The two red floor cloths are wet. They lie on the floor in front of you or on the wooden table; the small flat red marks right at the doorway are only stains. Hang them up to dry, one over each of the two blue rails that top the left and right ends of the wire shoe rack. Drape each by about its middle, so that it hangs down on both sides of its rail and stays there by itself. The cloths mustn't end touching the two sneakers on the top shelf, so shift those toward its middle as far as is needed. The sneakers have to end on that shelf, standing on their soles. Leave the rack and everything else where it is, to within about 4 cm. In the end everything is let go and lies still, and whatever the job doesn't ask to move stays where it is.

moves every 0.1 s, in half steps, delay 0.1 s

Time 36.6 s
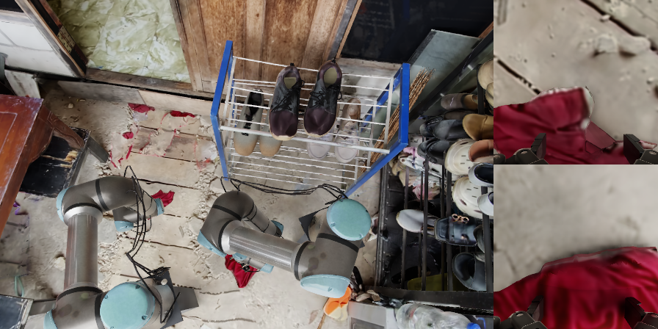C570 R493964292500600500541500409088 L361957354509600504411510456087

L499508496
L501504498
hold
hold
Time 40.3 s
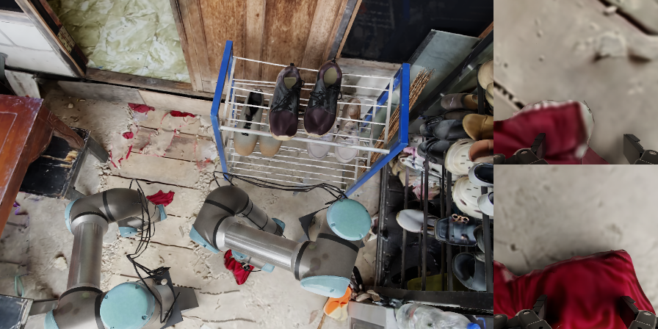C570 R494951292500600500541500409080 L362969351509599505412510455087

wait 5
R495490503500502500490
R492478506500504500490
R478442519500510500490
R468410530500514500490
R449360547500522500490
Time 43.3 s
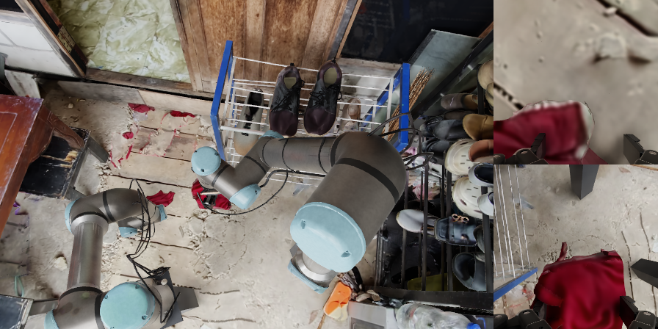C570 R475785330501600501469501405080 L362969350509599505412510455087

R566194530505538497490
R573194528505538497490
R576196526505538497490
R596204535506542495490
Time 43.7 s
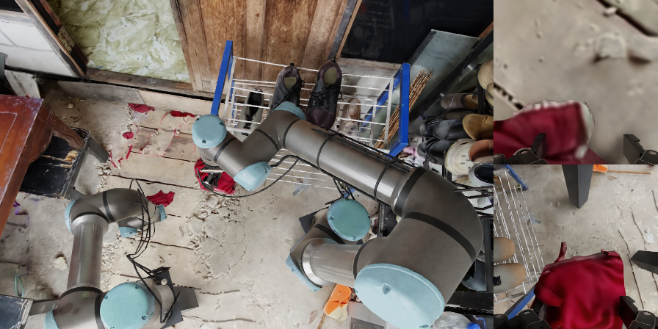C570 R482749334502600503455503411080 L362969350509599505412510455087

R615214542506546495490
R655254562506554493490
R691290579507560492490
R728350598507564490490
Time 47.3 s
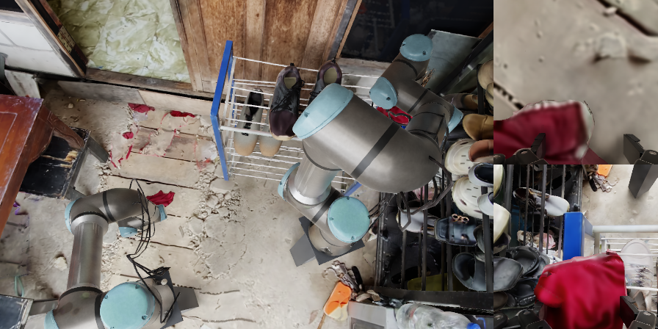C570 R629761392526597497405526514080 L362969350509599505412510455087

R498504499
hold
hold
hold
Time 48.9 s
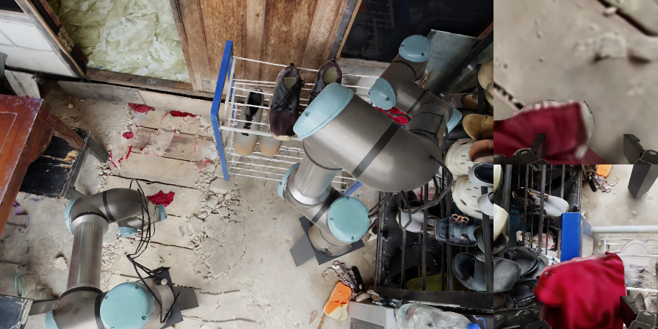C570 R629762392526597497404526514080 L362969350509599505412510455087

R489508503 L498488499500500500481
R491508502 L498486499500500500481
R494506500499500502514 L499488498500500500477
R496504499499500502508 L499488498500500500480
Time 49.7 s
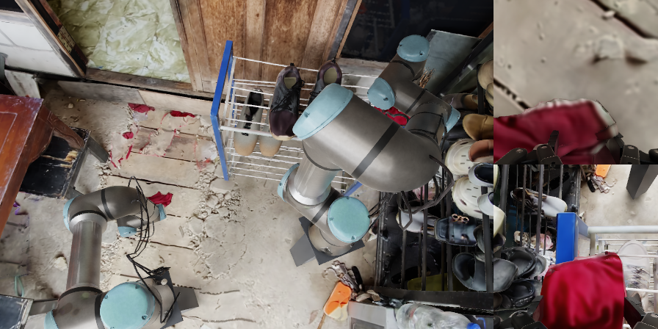C570 R627762392525597496404525514088 L362967350509599505412510455060

R469402512 L500498500500500500460
R463386520499500502500 L500498500500500500460
R446376542500500506500 L500492500500500500460
R434372562501500511500 L500486500
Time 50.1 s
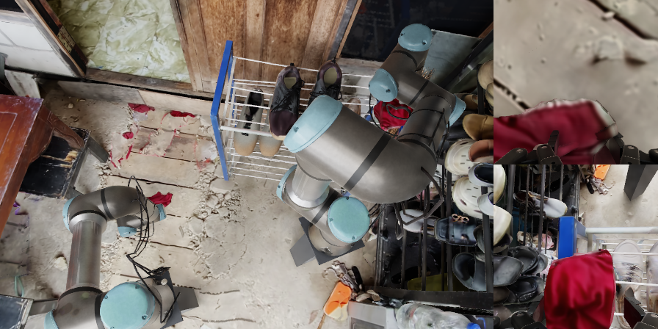C570 R624751394525597496404525514088 L362966350509599505412510454060

R428380575502500513500 L500470500
R429390579502500513500 L500456500
R440414568503500511500 L499454502
R453436555502500509500 L499458502
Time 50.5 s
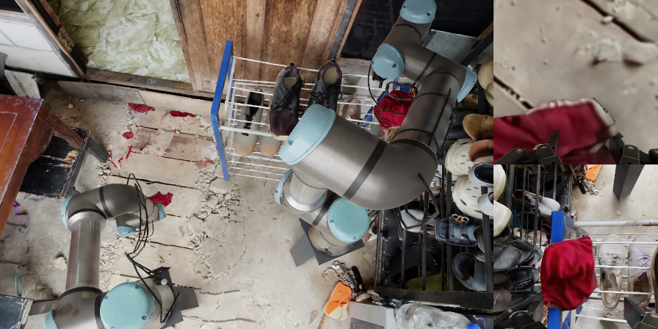C570 R617738400521598497403521514088 L362964350509599504412510454060

R468460537500500506500 L499470502
R481476522 L499480502
R490488512 L499488502
R494494507 L499494502
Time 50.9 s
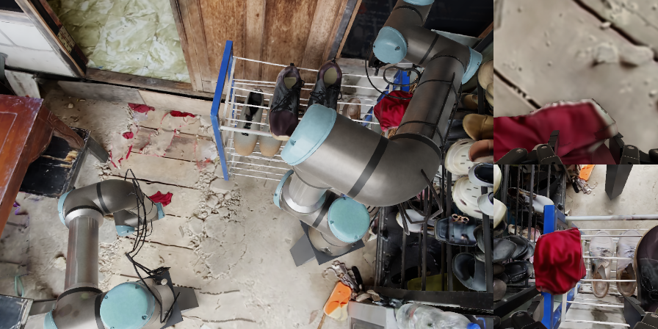C570 R612731407517598497403518514088 L362959350509599505412510454060

R497498503
hold
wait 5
L500486500500496500490
L499474502500492500490
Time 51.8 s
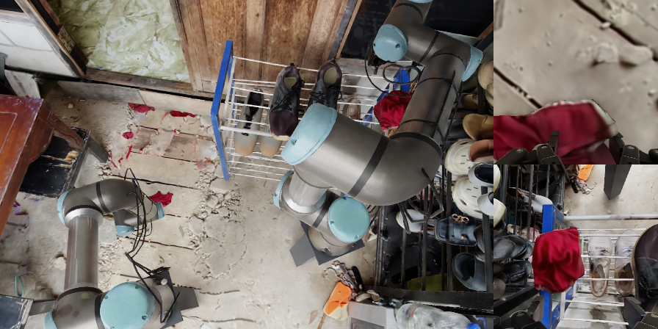C570 R611730407517599497403517514088 L361959350509599505412510454060

L503434505500482500490
L504398507498474501490
L505350512498464501490
L508312517498456501490
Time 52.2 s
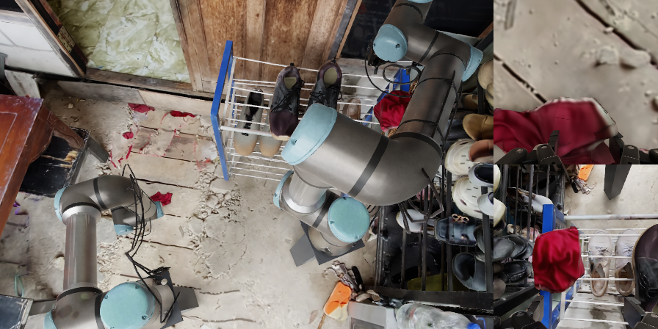C570 R611730407517599497403517514088 L361952351509599505415510449060

L508284517498448501490
L509268519498444501490
L511260520498442501490
L510256522498442501490
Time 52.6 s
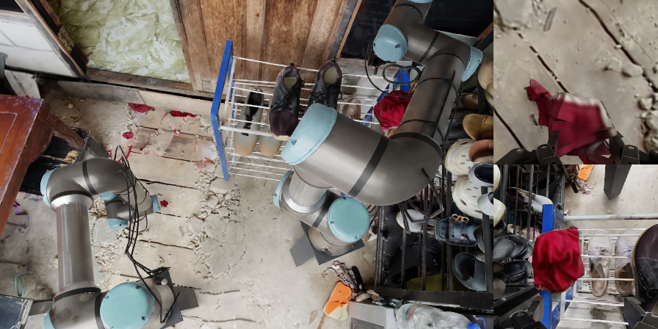C570 R611731407517599497403517514088 L362928353507600506427509433060

L513256527499442502490
L514256529499442502490
L517256534499440502490
L518258539499440502490
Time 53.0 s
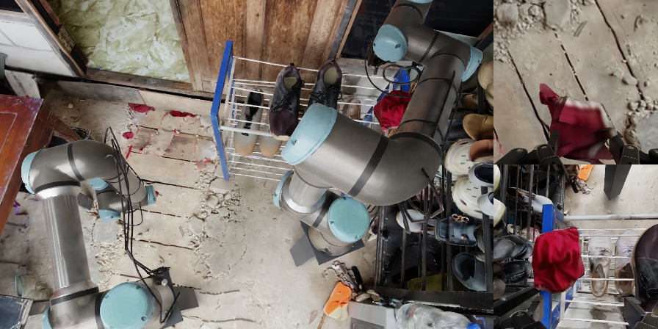C570 R611731407517599497403517514088 L363902357505600506443508419060

L521260544499440502490
L523262549499440502490
L526264553500440500490
L527264558500440500490
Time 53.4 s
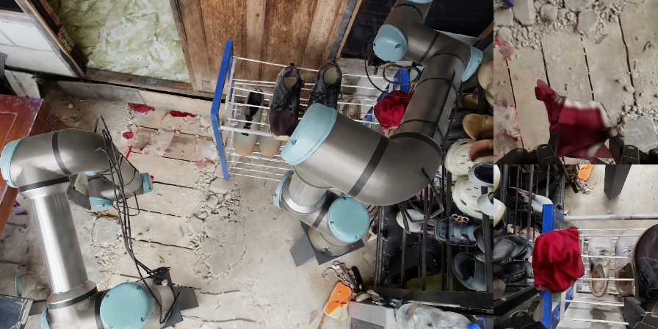C570 R611731407517599497403517514088 L365869363502600507468508406060

L528264562500440500490
L529266565500440500490
L529266565502440501490
L529266565502440501490
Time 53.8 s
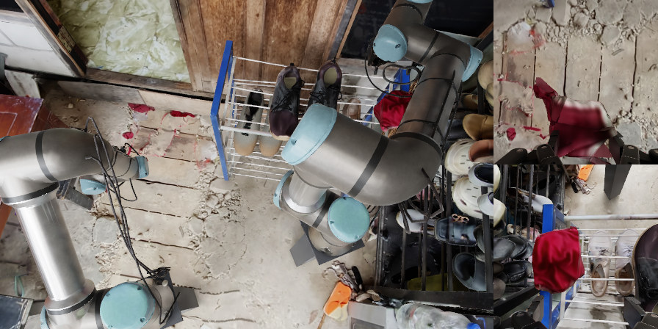C570 R611731407517599497403517514088 L368841371500600508492508401060

L528266567502440501490
L528266567502440501490
L532264570502440501490
L534264570502440501490
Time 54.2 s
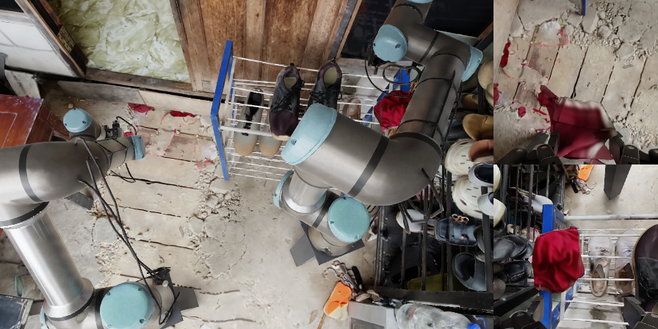C570 R611731407517599497403517514088 L371813379498600508517509402060

L546268572504438501490
L556270573503438503490
L574278576505436504490
L590284577507436506490
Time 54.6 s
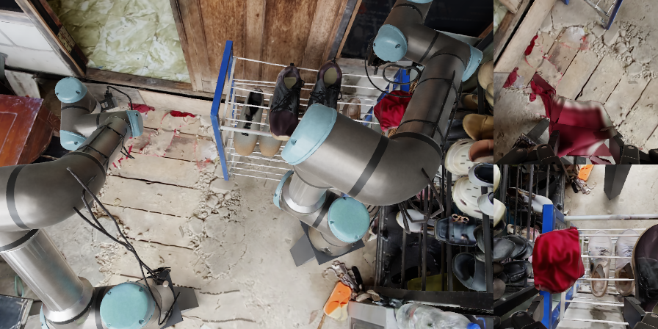C570 R611731407517599497403517514088 L376785388495599509541510410060

L610296578508434509490
L629308580509434511490
L650324579511434514490
L665338578512436516490
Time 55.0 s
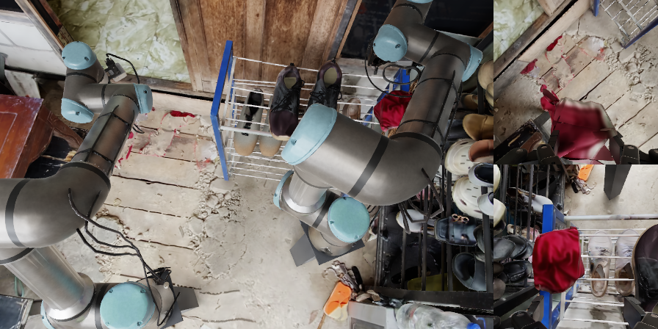C570 R611731407517599497403517514088 L388761398489599509564514424060

L680354576513438519490
L691368575513438520490
L699378573513440520490
L706388573513440520490
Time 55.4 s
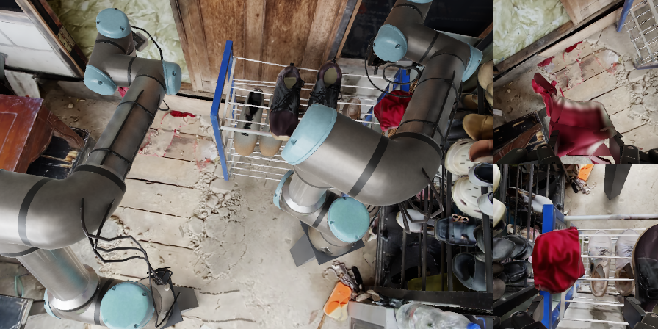C570 R611731407517599497403517514088 L409742407479597510580523445060

L710396572512440522490
L710398572512442522490
L716412568512446522490
L721426563512450524490
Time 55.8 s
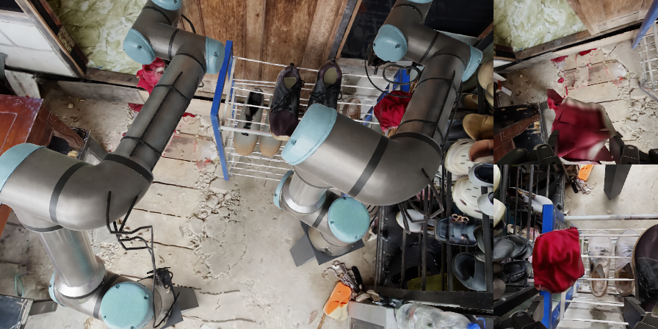C570 R611731407517599497403517514088 L431730416470595509588531465060

L724468547510464524490
L726506533508474523490
L689564518507486519490
L650612509504492514490
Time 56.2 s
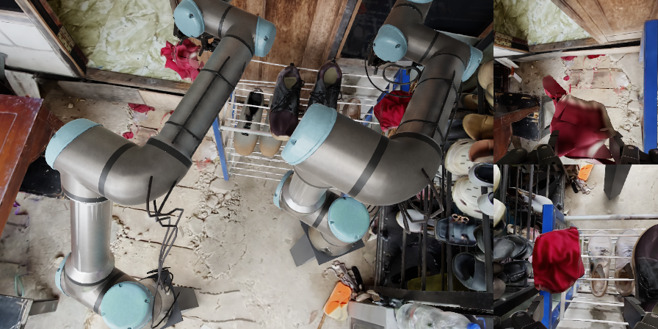C570 R611731407517599497403517514088 L460723423458591506589542484060

L604646501502496509490
L569668499500498506490
L556660495
L550644494
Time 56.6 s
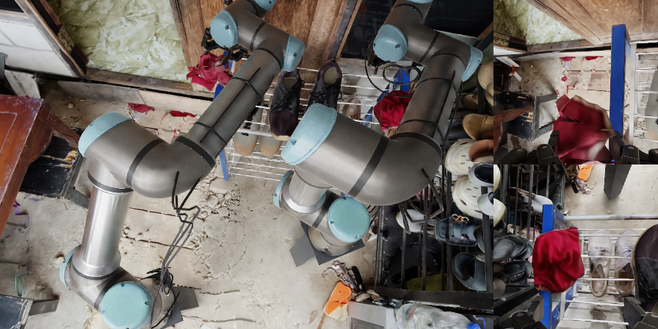C570 R611731407517599497403517514088 L475738424454589507588546487060

L559620490
L568600489
L566580488
L562564489
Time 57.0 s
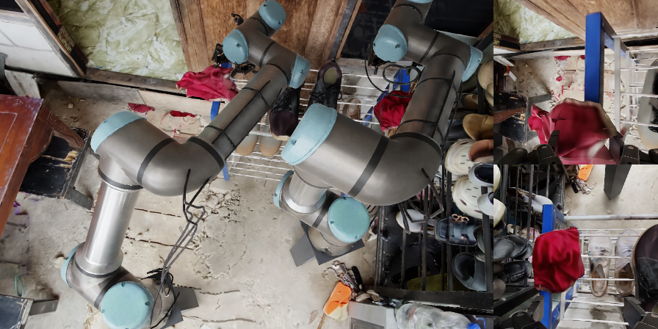C570 R611731407517599497403517514088 L480751424453588507587547487060

L545546490
L529530494
L518518497
L511512499
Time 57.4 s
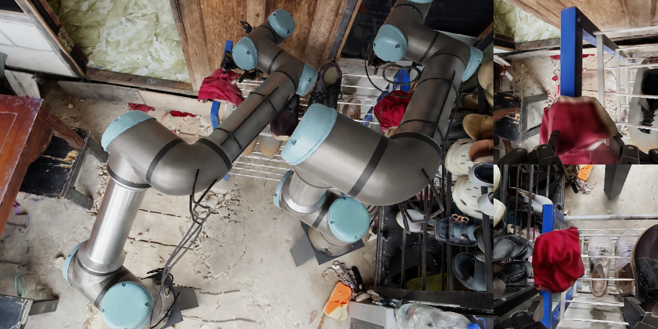C570 R611731407517599497403517514088 L487758422453588506587547487060

L506508500
L504506499
L502504499
hold
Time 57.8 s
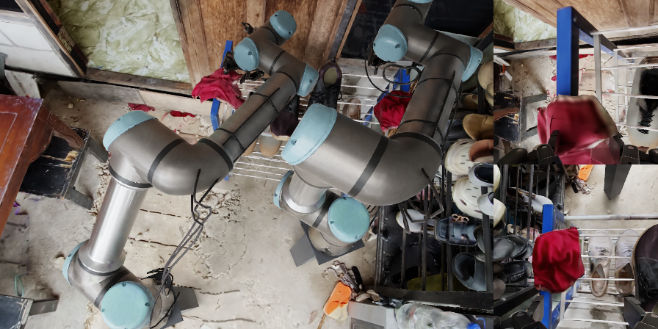C570 R611730407517599497403517514088 L488759422453588506587547487060

hold
hold
hold
hold
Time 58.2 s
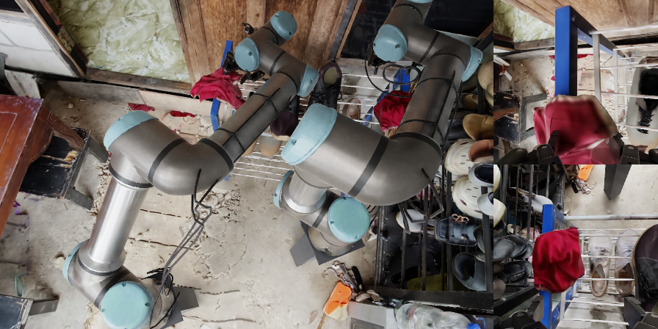C570 R611730407517599497403517514088 L488759422453588506587547487060

L500500500500500500527
L500500500500500500527
L500500500500500500528
L500500500500500500527
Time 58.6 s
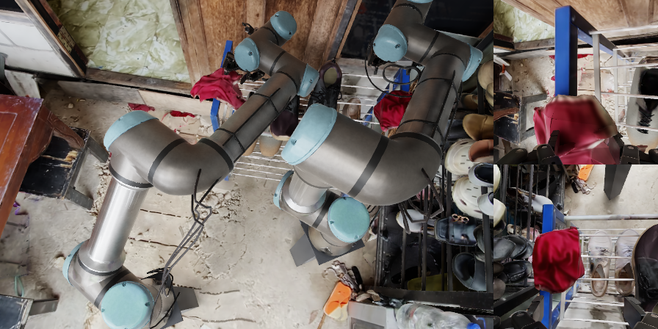C570 R611730407517599497403517514088 L488759422453588506587547487060

L500500500500500500526
L500500500500500500510
hold
hold
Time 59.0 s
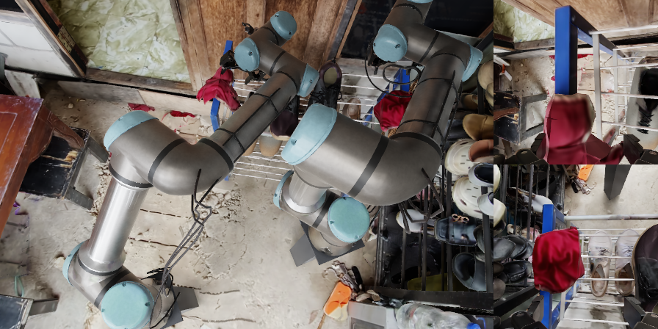C570 R611730407517599497403517514088 L488759422453588506587547487087

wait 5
L502486499
L504474499
L513436498
L520404497
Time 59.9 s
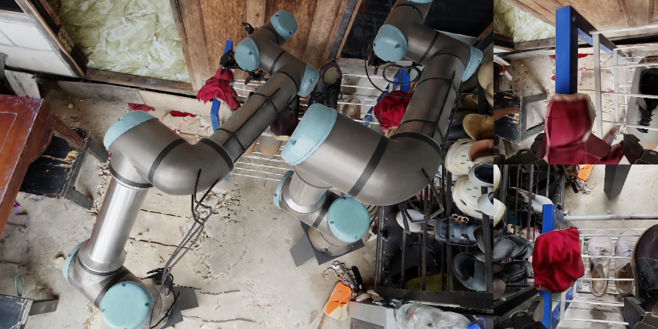C570 R611730407517599497403517514088 L488758422453588506587547487087

L498376487
L474360476
L423364457501500496500
L379374444500500492500
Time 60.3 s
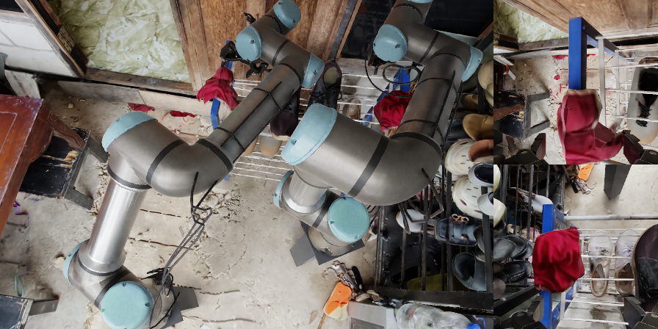C570 R611730407517599497403517514088 L489746421453588506587547487087

L341398430497500474500
L319418422494500457500
L315444419493500433500
L318462417489500417500
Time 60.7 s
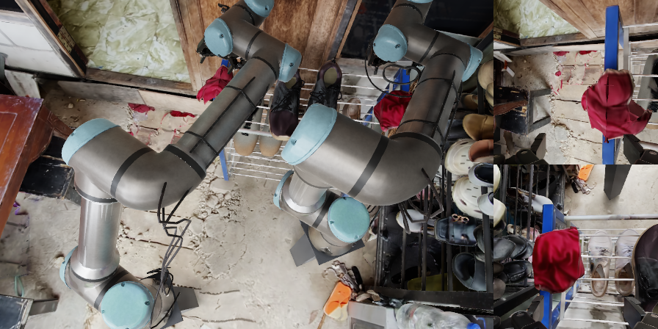C570 R611730407517599497403517514088 L472733413461592505591539487087

L326476420488500405500
L331482421488500399500
L346484430490500401500
L357484435492500408500
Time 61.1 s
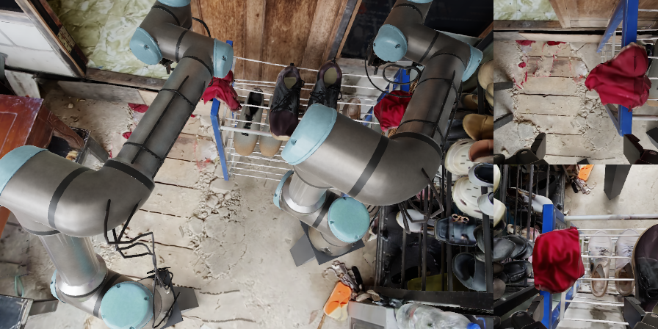C570 R611730407517599497403517514088 L450730404497600498599503486087

L386486448495500426500
L412486459496500443500
L443490475499500462500
L465492485499500477500
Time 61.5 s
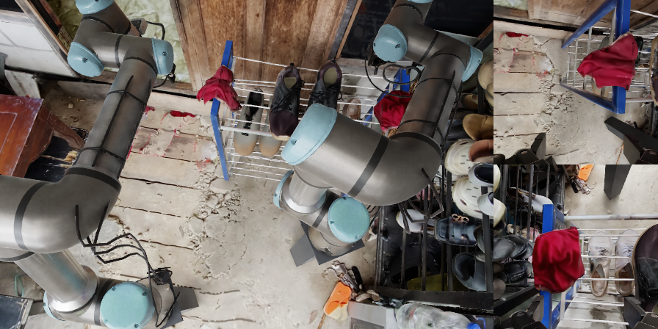C570 R611730407517599497403517514088 L436729397530595495594470487087

L481494492500500487500
L489496495
L495498496
hold
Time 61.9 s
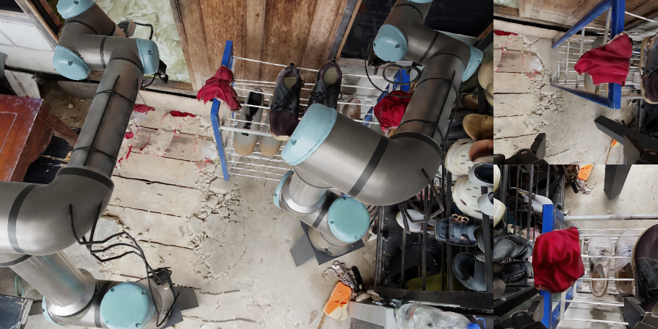C570 R611730407517599497403517514088 L433728396537593494592463487087

hold
hold
hold
hold
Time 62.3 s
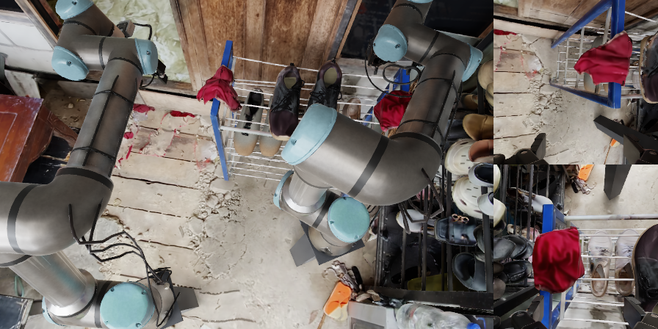C570 R611730407517599497403517514088 L432728395537593494592462487087

hold
hold
hold
hold
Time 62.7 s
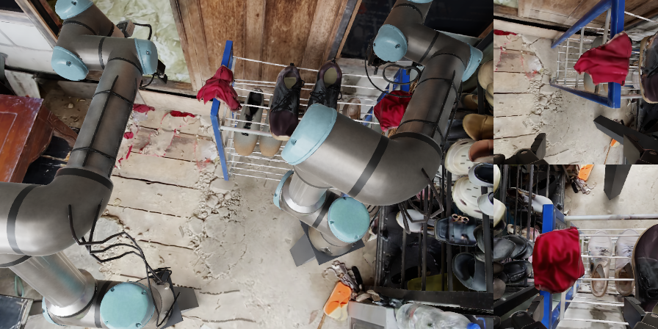C570 R611730407517599497403517514088 L432728395537593494592462487087

hold
hold
hold
hold
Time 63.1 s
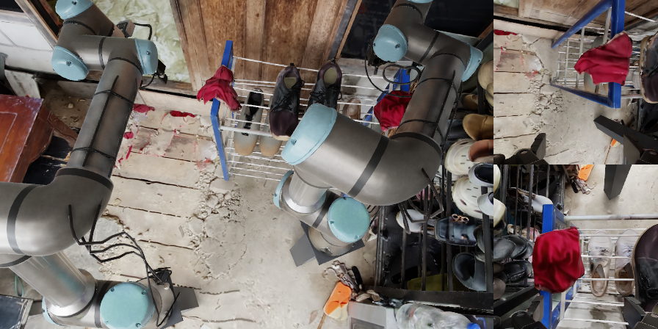C570 R611730407517599497403517514088 L432728395537593494592462487087

hold
hold
hold
hold
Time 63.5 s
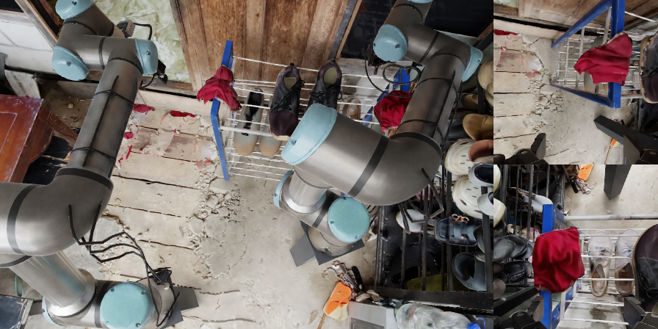C570 R611730407517599497403517514088 L432728395537593494592462487087

done
